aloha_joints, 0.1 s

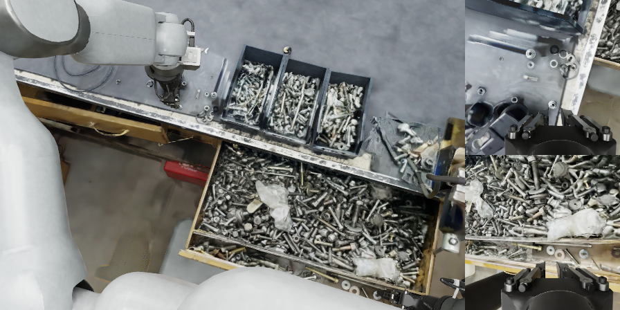R joints -35 -8 -55 112 101 -25 -7, 186 -336 -39, 6 42 -91, 3 -91 -42, 20. L joints -51 -67 135 -83 -76 21 30, 489 278 32, 0 0 -100, -97 -26 0, 21. Camera 105 16 1010, 28 8 -96, 29 -96 0
[-0.887, -1.175, 2.354, -1.449, -1.324, 0.363, 0.519, 0.24, -0.610, -0.139, -0.965, 1.963, 1.759, -0.436, -0.123, 0.22]

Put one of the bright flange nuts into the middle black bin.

[-0.871, -1.179, 2.348, -1.443, -1.326, 0.363, 0.510, 0.24, -0.610, -0.139, -0.965, 1.963, 1.759, -0.436, -0.123, 0.22]
